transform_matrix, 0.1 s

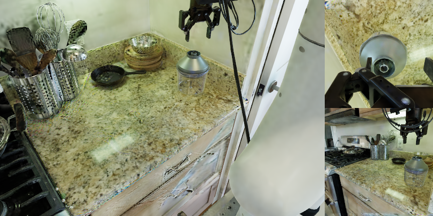R 504 -277 253, 0 -1 -100, 33 94 -1, 79. Camera -53 316 580, 62 -48 -63, -61 -79 0
matrix: -0.942 0.335 0.001 0.504 0.334 0.942 -0.014 -0.277 -0.005 -0.013 -1.000 0.253; gripper: 0.079

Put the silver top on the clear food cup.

done
